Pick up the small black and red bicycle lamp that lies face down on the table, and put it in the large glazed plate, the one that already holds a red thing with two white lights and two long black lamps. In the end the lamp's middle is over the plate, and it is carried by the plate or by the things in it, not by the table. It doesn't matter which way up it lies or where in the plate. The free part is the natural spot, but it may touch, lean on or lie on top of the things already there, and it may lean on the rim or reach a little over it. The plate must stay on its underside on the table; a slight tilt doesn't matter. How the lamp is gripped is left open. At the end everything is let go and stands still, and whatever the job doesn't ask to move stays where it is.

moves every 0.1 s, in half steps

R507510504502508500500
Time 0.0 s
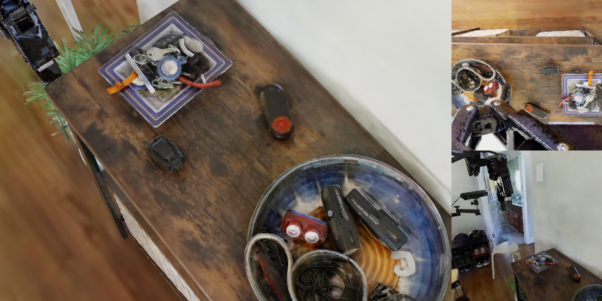C566 R450647342516598485442522578088e359560267

R513522507502514500500
R526542514504528501500
R536558521506538499500
R546572525508546500500
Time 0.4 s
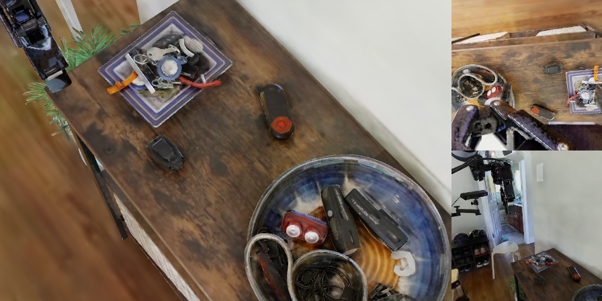C566 R453652343514598484451520585088e362559270

R549582528510550502500
R549584530510554502500
R548584531510556502500
R546582533510556502500
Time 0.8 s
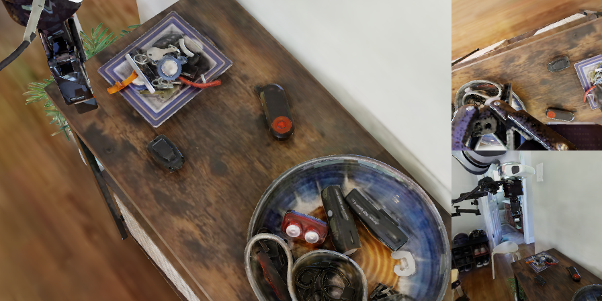C566 R460666346510598485475517595088e372558277

R547580535510556502500
R545580535512556501500
R546582533512556501500
R544584533512556501500
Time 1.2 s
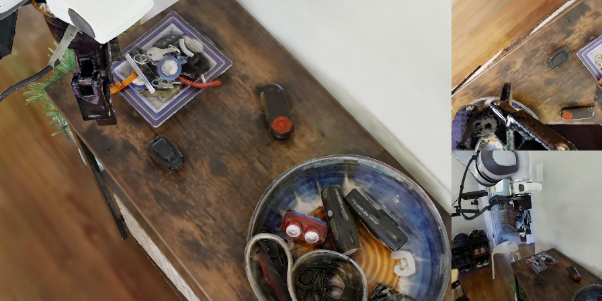C566 R465678349506599488501512599088e383558284

R540584530510556502500
R538586529510556502500
R539588527510556502500
R537590525510556500500
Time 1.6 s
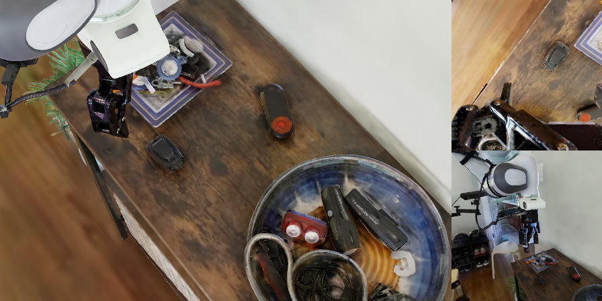C566 R469692352503600491528507596088e394561290

R536592523510556500500
R532590520510556500500
R529584517508552500500
R524564514506540501500
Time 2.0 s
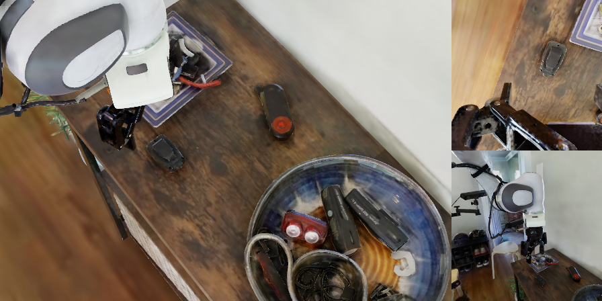C566 R472705353501600495552504585088e404565295

R520554513506534501500
R518542512504530499500
R514536511504528499500
R510528510504522499500
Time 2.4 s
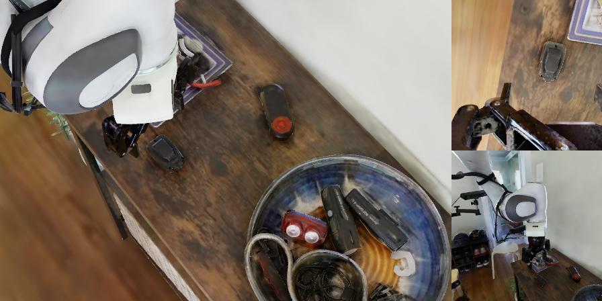C566 R474712354500600497562502578088e410568297

R510524510504520499500
R508520510504518499500
R508518510504516499500
R506518510502516498500
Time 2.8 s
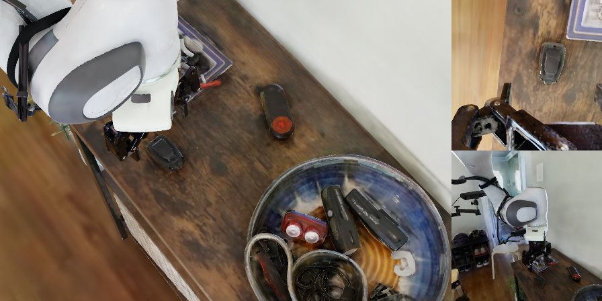C566 R475716354500600499568501573088e412570298

R506514512502512498500
R504514511502512498500
R504514511502514498500
R504510509502512500500
